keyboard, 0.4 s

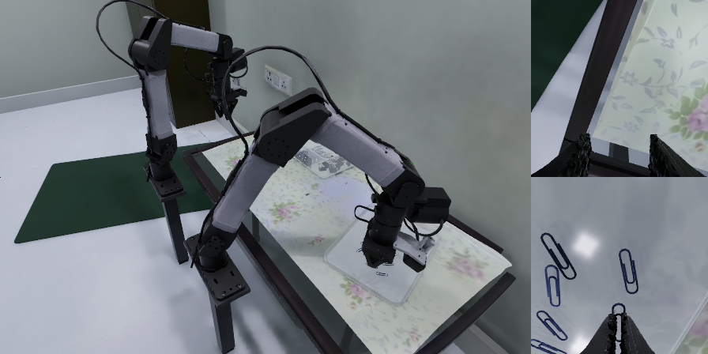R 252 602 481, -2 100 0, -44 -1 -90, 6. L -145 506 1057, 0 100 0, 78 0 -62, 36. Camera 631, 0 59 80, 100 0 0

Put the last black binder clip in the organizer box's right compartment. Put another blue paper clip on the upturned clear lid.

R> f1 x6 L> x1
